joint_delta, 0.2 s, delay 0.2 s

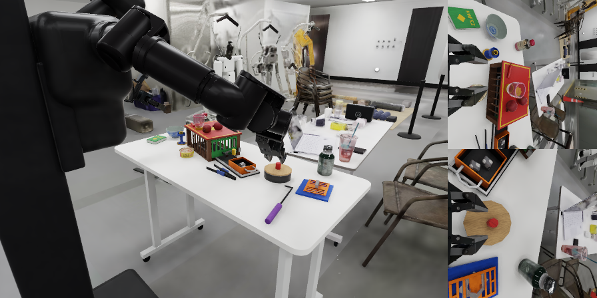R joints -40 -55 60 -88 -77 33 -17, 554 -297 101, 62 16 -77, 25 -97 0, 43. L joints -43 97 -80 -141 83 1 36, 396 286 251, 81 -16 -57, -19 -98 0, 41. Camera -326 -869 542, 66 66 -36, 70 -71 0

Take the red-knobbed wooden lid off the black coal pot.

R490550513573534487529501 L500500500500500500500501
